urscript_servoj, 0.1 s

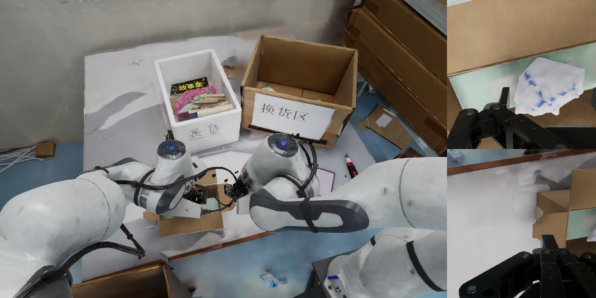R joints 28 -21 19 -159 25 152 34, 298 -77 193, 11 23 -97, 16 96 24, 0. L joints -32 1 -8 -144 1 144 -22, 351 90 127, -1 1 -100, 35 94 1, 88. Camera -38 62 1032, 53 -15 -84, -27 -96 0
servoj([0.4835, -0.3627, 0.3350, -2.7810, 0.4305, 2.6529, 0.6020]) # right
rq_move(254) # right
servoj([-0.5541, 0.0189, -0.1468, -2.5161, 0.0257, 2.5196, -0.3864]) # left
rq_move(1) # left

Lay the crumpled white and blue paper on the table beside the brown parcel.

servoj([0.4844, -0.3627, 0.3350, -2.7810, 0.4305, 2.6529, 0.6020]) # right
rq_move(255) # right
servoj([-0.5488, 0.0693, -0.1441, -2.5323, 0.0339, 2.6032, -0.3593]) # left
rq_move(0) # left
